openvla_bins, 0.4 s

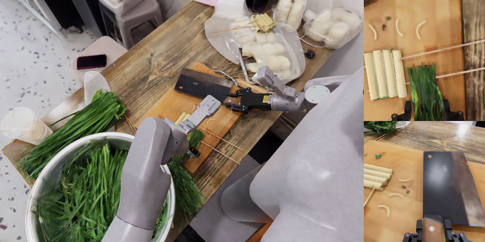R 168 -70 790, -83 -7 55, 31 -88 36, 32. L 21 79 729, 22 14 97, 76 60 -26, 47. Camera 751, 0 -38 -92

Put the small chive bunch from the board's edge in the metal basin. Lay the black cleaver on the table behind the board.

125 117 108 129 128 128 96 137 88 113 148 145 121 153
